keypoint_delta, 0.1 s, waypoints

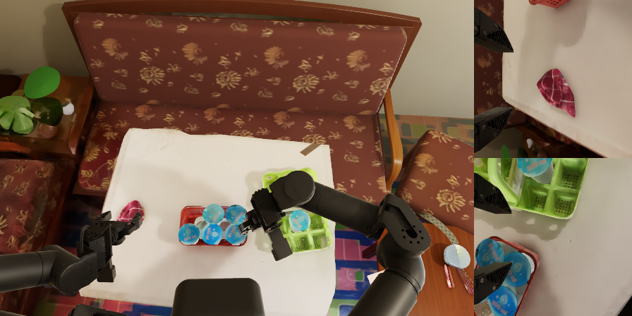R 55 1084 299, -6 99 10, -92 -1 -40, 75. L -359 1078 336, 1 77 64, -100 -1 2, 85. Camera 1220, 0 90 45, 100 0 0

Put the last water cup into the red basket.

R521497499499497510498499513 L500500501500500499500500499
